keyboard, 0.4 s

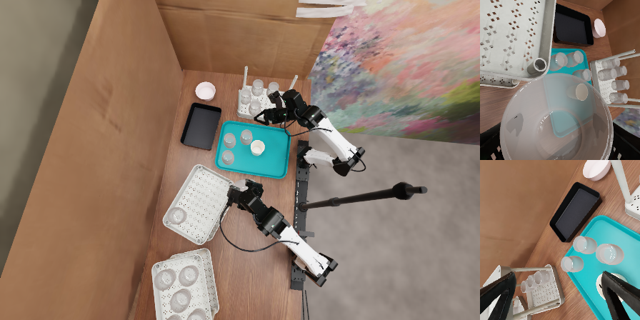R 100 984 473, -81 58 14, 57 69 44, 82. L 24 980 151, -29 73 63, 33 -54 78, 70. Camera 1310, 0 96 27, 100 0 0

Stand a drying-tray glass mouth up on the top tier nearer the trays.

R> d12 f2 w46 i2 e3 l7 L> a3 r2 s10 k2 j5 x19
